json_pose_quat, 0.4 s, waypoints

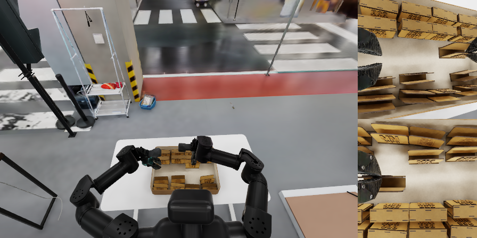R 492 -74 173, 2 14 -99, 100 -4 2, 3. L 484 157 175, 11 -47 -88, -99 3 -14, 14. Camera -98 42 1249, 69 -3 -72, -5 -100 -1
{"right": {"position": [0.492, -0.074, 0.173], "rotation": [0.044, -0.720, -0.690, -0.057], "gripper": 0.003}, "left": {"position": [0.484, 0.157, 0.175], "rotation": [0.125, 0.661, -0.708, 0.214], "gripper": 0.014}}

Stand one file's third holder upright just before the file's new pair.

{"right": {"position": [0.532, -0.075, 0.133], "rotation": [0.031, -0.719, -0.691, -0.067], "gripper": 0.000}, "left": {"position": [0.451, 0.099, 0.165], "rotation": [0.127, 0.657, -0.711, 0.217]}}
